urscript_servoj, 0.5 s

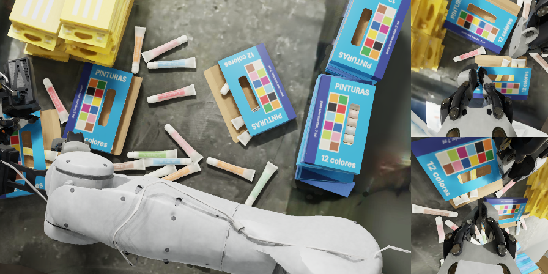R joints -28 -106 -5 -61 -53 -1 62, 344 239 31, 31 32 -90, 95 -3 32, 4. L joints 24 -24 6 -82 47 -39 -2, 396 312 32, 20 -55 -81, -94 -34 0, 0. Camera 234 4 1051, 16 2 -99, 13 -99 0
servoj([-0.4912, -1.8584, -0.0863, -1.0669, -0.9326, -0.0253, 1.0780]) # right
rq_move(246) # right
servoj([0.4241, -0.4142, 0.0963, -1.4274, 0.8219, -0.6737, -0.0382]) # left
rq_move(255) # left

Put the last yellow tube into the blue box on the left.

servoj([-0.5052, -1.8532, -0.0687, -1.0753, -0.9427, -0.0349, 1.0838]) # right
rq_move(214) # right
